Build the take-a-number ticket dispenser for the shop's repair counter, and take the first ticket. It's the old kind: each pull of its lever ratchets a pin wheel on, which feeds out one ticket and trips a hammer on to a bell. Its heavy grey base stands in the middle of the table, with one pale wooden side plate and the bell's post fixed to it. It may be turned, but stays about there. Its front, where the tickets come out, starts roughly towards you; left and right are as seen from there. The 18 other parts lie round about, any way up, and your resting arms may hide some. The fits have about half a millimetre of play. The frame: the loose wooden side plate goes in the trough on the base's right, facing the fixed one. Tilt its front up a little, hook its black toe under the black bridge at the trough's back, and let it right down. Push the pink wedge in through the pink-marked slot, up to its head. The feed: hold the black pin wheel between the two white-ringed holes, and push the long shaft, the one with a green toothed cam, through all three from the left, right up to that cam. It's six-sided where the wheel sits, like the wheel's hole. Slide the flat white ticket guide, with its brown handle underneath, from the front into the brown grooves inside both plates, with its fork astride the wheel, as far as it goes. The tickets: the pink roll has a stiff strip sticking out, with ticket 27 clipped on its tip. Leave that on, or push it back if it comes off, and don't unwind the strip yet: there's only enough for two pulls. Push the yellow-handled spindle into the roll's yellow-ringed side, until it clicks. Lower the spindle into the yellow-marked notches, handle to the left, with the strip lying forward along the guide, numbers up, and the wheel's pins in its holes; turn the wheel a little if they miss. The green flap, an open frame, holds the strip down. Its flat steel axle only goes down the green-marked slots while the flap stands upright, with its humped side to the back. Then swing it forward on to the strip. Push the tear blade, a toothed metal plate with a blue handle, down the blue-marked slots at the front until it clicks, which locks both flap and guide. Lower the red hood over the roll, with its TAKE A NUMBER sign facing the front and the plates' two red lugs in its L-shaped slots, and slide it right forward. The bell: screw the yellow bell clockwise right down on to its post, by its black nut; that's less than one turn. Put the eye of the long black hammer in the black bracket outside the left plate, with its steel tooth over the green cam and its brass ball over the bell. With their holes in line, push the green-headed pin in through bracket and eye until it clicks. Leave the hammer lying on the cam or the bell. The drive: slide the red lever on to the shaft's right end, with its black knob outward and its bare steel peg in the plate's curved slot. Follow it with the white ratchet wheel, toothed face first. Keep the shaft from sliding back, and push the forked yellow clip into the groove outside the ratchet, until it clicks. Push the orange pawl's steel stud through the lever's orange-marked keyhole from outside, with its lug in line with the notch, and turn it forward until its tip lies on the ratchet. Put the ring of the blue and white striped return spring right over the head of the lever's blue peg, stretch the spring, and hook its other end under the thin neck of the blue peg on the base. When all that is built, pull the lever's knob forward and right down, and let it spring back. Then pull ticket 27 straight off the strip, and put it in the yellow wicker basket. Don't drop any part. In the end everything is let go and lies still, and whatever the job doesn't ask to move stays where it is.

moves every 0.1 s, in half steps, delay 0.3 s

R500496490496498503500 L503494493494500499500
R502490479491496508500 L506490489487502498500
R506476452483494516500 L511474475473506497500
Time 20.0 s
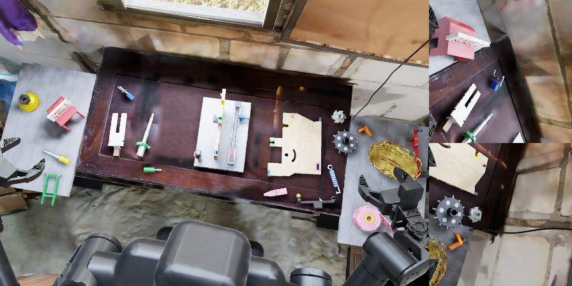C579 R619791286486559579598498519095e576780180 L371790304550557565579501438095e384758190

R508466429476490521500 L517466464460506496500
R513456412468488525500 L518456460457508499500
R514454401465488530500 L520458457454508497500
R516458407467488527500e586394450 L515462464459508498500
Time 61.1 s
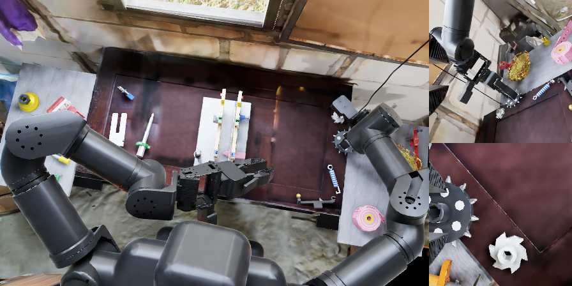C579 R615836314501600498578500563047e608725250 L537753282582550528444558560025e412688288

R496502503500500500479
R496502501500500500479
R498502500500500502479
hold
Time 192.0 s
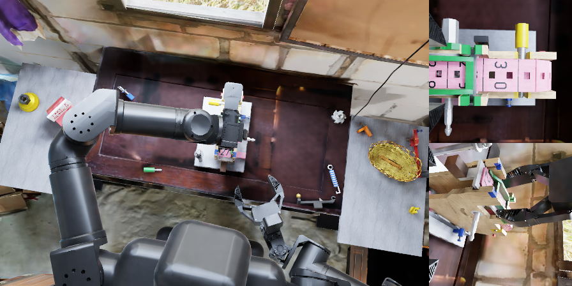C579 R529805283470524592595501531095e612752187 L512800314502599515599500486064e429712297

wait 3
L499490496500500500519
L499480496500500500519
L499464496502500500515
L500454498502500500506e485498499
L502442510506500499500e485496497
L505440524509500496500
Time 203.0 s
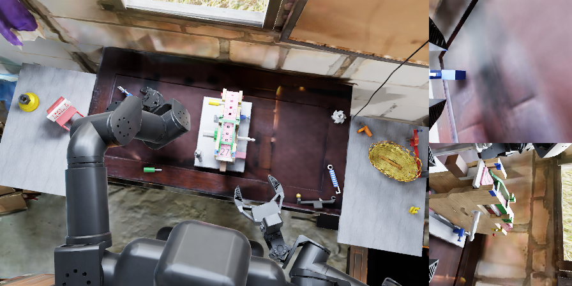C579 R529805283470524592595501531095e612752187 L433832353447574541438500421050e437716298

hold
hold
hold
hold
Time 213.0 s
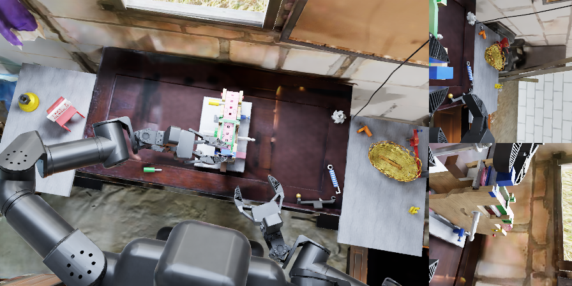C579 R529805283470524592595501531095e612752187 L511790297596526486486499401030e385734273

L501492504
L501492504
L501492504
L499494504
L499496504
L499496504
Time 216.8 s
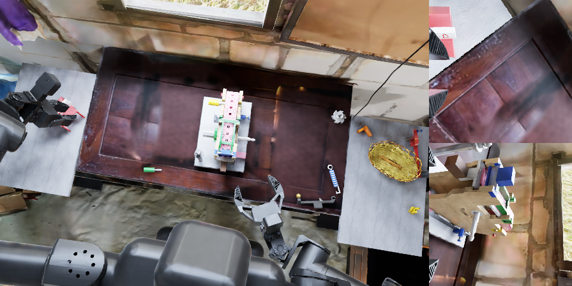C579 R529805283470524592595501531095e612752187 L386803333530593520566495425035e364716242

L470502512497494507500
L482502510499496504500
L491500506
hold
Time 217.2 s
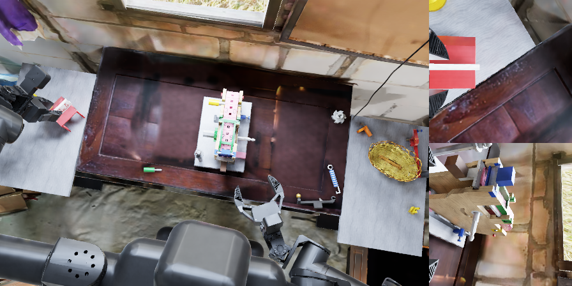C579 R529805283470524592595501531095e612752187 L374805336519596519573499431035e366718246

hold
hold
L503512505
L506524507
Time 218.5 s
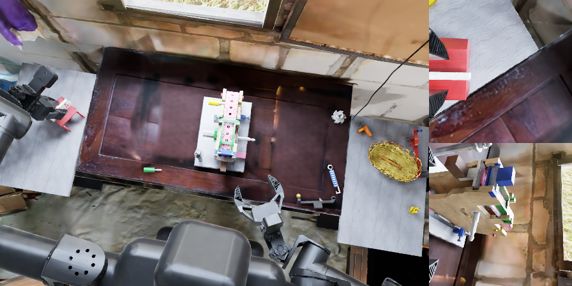C579 R529805283470524592595501531095e612752187 L375815340518597519573500432035e368721252

L502506498
L500504498
L499504496
L499504496
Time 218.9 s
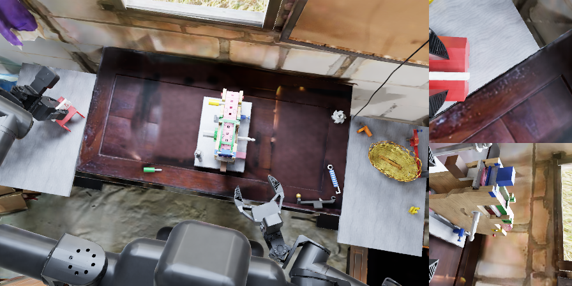C579 R529805283470524592595501531095e612752187 L375817340518597519573500432035e368722252

L499504496
L499504496
L499504496
L499504496
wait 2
L500500500500500500466
L500500500500500500466
L500500500500500500475
L500500500500500500494
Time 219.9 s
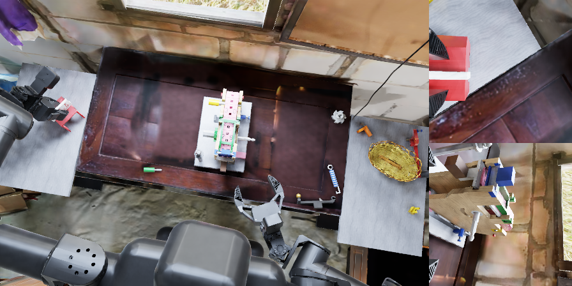C579 R529805283470524592595501531095e612752187 L375818339518597519573500432031e368722252

L500500500500500500493
L500500500500500500493
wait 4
L500490500
L500480500
L500458502
L501440506
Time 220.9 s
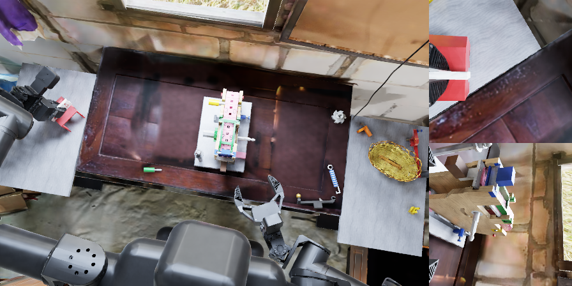C579 R529805283470524592595501531095e612752187 L375818339518597519573500432008e368722252

L520428508504504499493
L538424508504508499493
L578426511502516500493
L605428513502520500493
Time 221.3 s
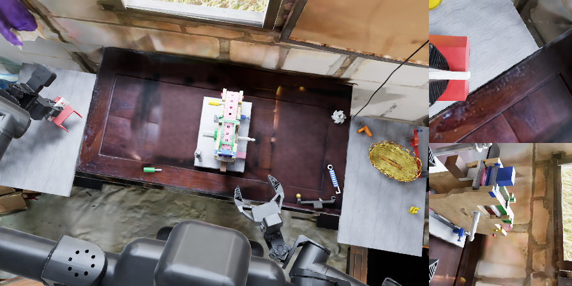C579 R529805283470524592595501531095e612752187 L375810338517597518573499432008e368720251

L626434515502524498493
L624438516504524499493
L623442514504524499493
L625442511502524498493
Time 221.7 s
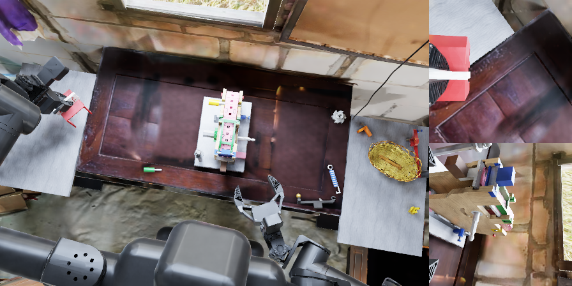C579 R529805283470524592595501531095e612752187 L394795339519597515564499423008e368718253

L625446511502524498493e534516556
L623448514502524500493e541518559
L628458506502524498493
L626458507502526500493
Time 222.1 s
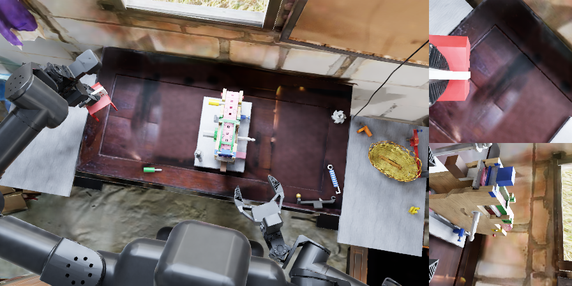C579 R529805283470524592595501531095e612752187 L415786341522597513553499415008e373718261

L624454509502526500493
L626458509502524500493
L625462511502522500493
L627464511500524500493
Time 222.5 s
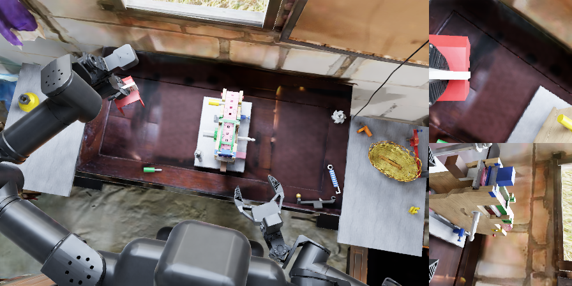C579 R529805283470524592595501531095e612752187 L440778342524597509538499407008e382720273

L626466509500524500493
L624468509502524500493
L625472511502524500493
L627474511502524500493
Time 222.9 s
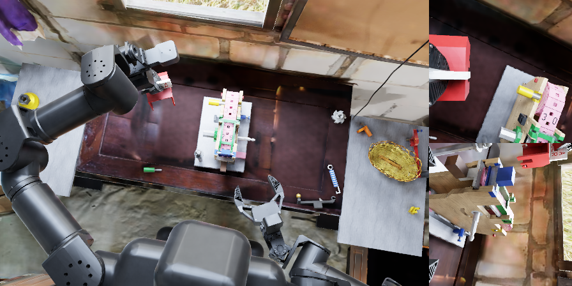C579 R529805283470524592595501531095e612752187 L465772343525597504521499402008e397717286

L624478509502522500493
L622480510500522500493
L612488508500520500493
L600492510502518500493
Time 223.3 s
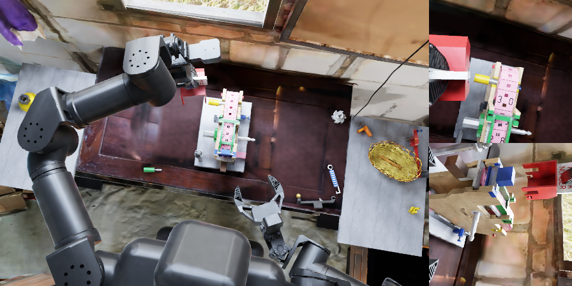C579 R529805283470524592595501531095e612752187 L491767345526597501504500400008e416713294

L572500504500514500493
L553506497500510500493
L524516489e516520501
L508524478e496528501
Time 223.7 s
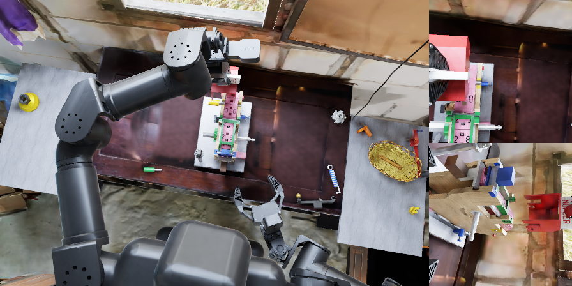C579 R529805283470524592595501531095e612752187 L512766346526596497490499401008e433711297

L501522475
L499512486
L501504494
hold
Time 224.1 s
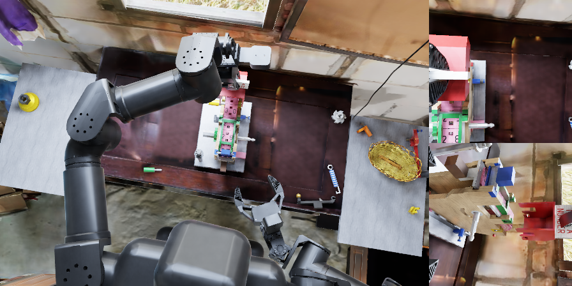C579 R529805283470524592595501531095e612752187 L517770343526597496487499401008e437714298

hold
hold
hold
hold
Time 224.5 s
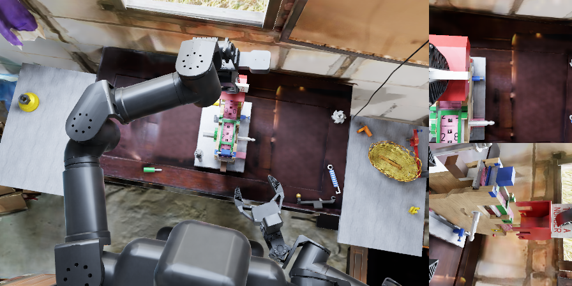C579 R529805283470524592595501531095e612752187 L517771342526597496486499401008e437716298

hold
L508520500502500508493
L518542498503500516493
L516534497502502512493
L508520500501500506493
L505520503501498506493
L505522497
L502518498
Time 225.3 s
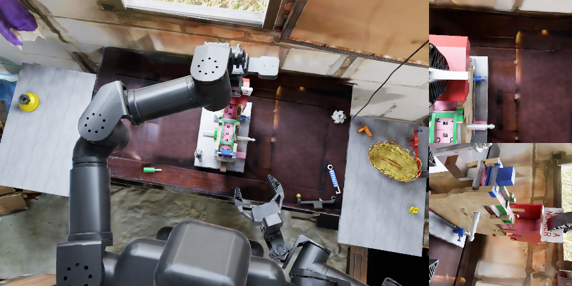C579 R529805283470524592595501531095e612752187 L519777342519598498487500401008e443716297

L495510503
L492506502
L490504502501500496493
L492506502500502492493
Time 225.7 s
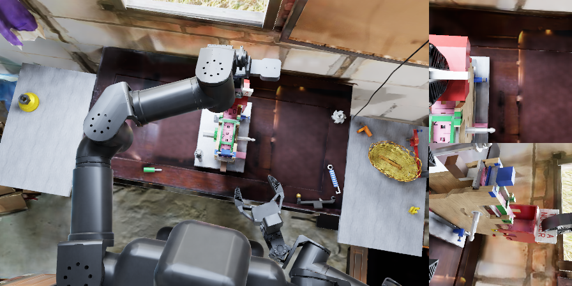C579 R529805283470524592595501531095e612752187 L520780341517598498487500401008e444717297

L492506500498500492493
L494506499498500492493
L496512499499500494493
L496516499497500496493
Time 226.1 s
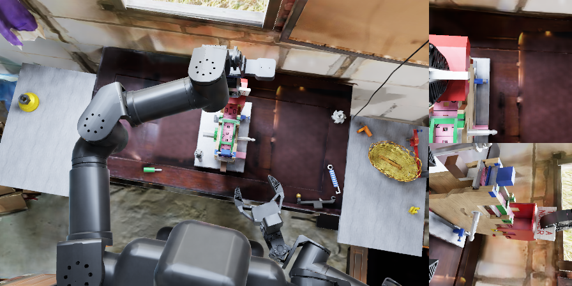C579 R529805283470524592595501531095e612752187 L518781342521598498487501401008e440719297

L500512498
L498510500500500498493
L500510500
L500512498
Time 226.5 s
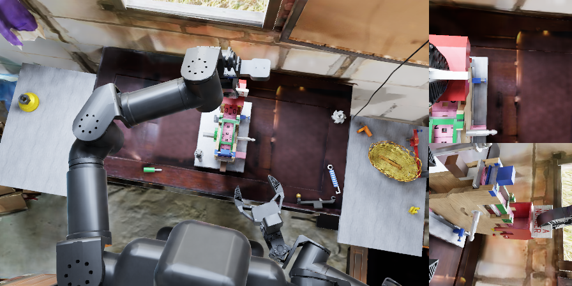C579 R529805283470524592595501531095e612752187 L517783342524597497487500401008e438722297

L500512500
L500510500500500498493
L498508500
L500504500
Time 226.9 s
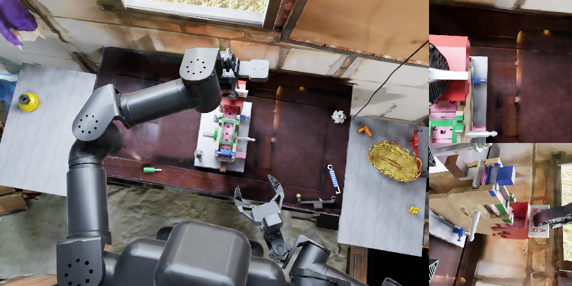C579 R529805283470524592595501531095e612752187 L517785342525597497487500401008e437723297

hold
hold
hold
L500510500
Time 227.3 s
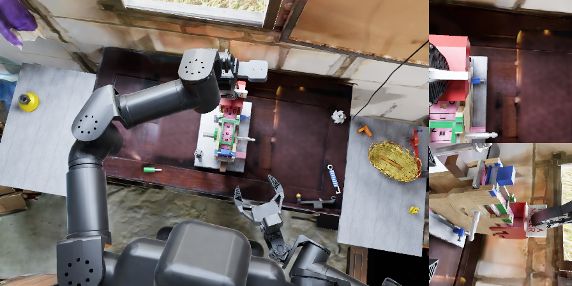C579 R529805283470524592595501531095e612752187 L517786342525597497487500401008e436724297

L502518500
L500518500
L500514500
L502512500
L500512500
L500510500
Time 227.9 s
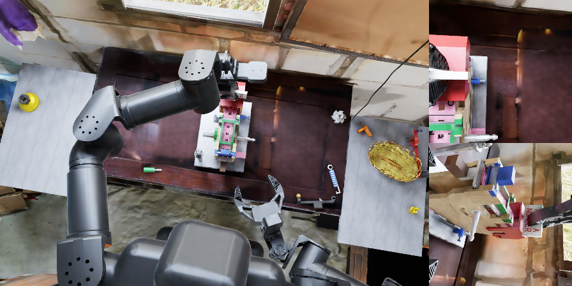C579 R529805283470524592595501531095e612752187 L517789342526597497487500401008e436726297

L500510500
L500510500
L500510500
L500506500
